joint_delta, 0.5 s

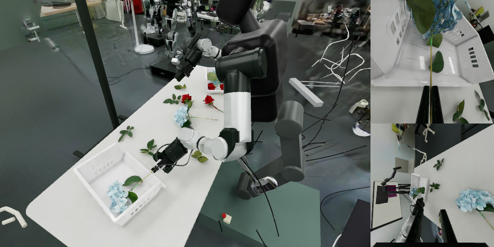R joints -43 -32 11 -113 -63 76 -41, 396 -27 337, 28 72 -64, 2 -67 -74, 31. L joints 3 35 -20 -100 -32 61 -53, 262 425 82, 51 57 -65, 84 -14 53, 3. Camera -157 845 880, 38 -65 -66, -87 -50 -1

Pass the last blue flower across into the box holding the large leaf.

R500500500500500500500501 L546522506368526575544530
